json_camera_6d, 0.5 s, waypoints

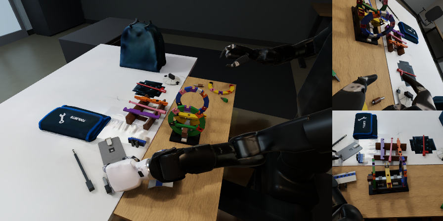R 269 -224 886, -79 62 -4, -61 -78 -11, 41, tips 9 87 177, 9 147 190, -6 89 119, -24 94 123, -44 99 121. L -161 170 640, -33 4 94, -91 28 -32, 41, tips -14 97 176, -12 159 180, 3 103 116, 23 104 115, 41 111 118. Camera 570, 0 -77 -63
{"right": {"position": [0.269, -0.224, 0.886], "rotation": [0.099, 0.068, -0.993, -0.611, -0.783, -0.115], "gripper": 0.041, "thumb": [0.009, 0.087, 0.177], "index": [0.009, 0.147, 0.190], "middle": [-0.006, 0.089, 0.119], "ring": [-0.024, 0.094, 0.123], "little": [-0.044, 0.099, 0.121]}, "left": {"position": [-0.161, 0.170, 0.640], "rotation": [0.272, 0.961, 0.057, -0.905, 0.276, -0.323], "gripper": 0.041, "thumb": [-0.014, 0.097, 0.176], "index": [-0.012, 0.159, 0.180], "middle": [0.003, 0.103, 0.116], "ring": [0.023, 0.104, 0.115], "little": [0.041, 0.111, 0.118]}}

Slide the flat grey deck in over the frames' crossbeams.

{"right": {"position": [0.269, -0.223, 0.886], "rotation": [0.100, 0.068, -0.993, -0.612, -0.783, -0.115], "gripper": 0.044, "thumb": [0.009, 0.087, 0.177], "index": [0.009, 0.147, 0.190], "middle": [-0.006, 0.089, 0.119], "ring": [-0.024, 0.094, 0.123], "little": [-0.044, 0.099, 0.121]}, "left": {"position": [-0.165, 0.170, 0.650], "rotation": [0.268, 0.962, 0.057, -0.906, 0.271, -0.326], "gripper": 0.046, "thumb": [-0.014, 0.097, 0.176], "index": [-0.012, 0.159, 0.180], "middle": [0.003, 0.103, 0.116], "ring": [0.023, 0.104, 0.115], "little": [0.041, 0.111, 0.118]}}
